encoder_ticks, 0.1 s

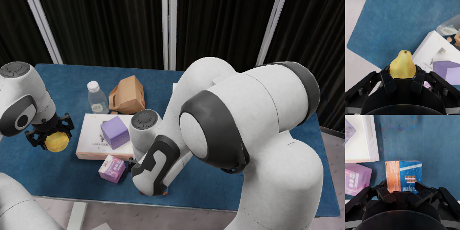R joints 17 15 23 -153 -23 165 12, 289 37 28, -1 0 -100, 8 -100 0, 85. L joints -33 -31 59 -165 43 139 -98, 315 349 135, -1 -1 -100, 65 -76 0, 67. Camera -150 -105 1007, 58 9 -81, 15 -99 -1
2238,2220,2309,312,1782,3927,2183,85,1677,1692,2723,168,2535,3631,936,67

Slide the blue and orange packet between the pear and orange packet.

2191,2191,2309,267,1796,3948,2143,85,1683,1651,2660,140,2534,3603,886,45
